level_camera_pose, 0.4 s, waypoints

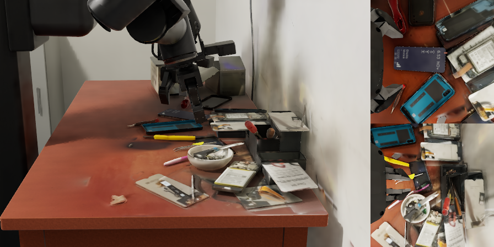R 35 360 1233, 26 97 1, 5 0 -100, 23. L -34 419 1561, 0 100 0, -47 0 -88, 106. Camera 460, 0 30 96, 100 0 0
R509590558526597501505500400023 L492605640500600500453500412106

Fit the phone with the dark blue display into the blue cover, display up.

R509590558526597501505500400022 L492606641500600500450500413107
